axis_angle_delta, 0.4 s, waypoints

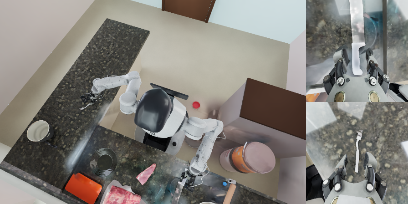R 14 -697 63, 56 -40 -73, -48 -87 11, 51. L 315 348 17, 58 -10 -81, -9 -99 6, 51. Camera 346 89 1456, -37 -15 -92, -38 93 0

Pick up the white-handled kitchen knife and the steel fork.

right position: -0.9 -0.5 -0.4; rotation: 0.04 0.84 -0.54 1.2; gripper: 5.0
left position: -0.3 0.0 -0.5; rotation: 0.01 0.69 0.72 0.6; gripper: 5.0
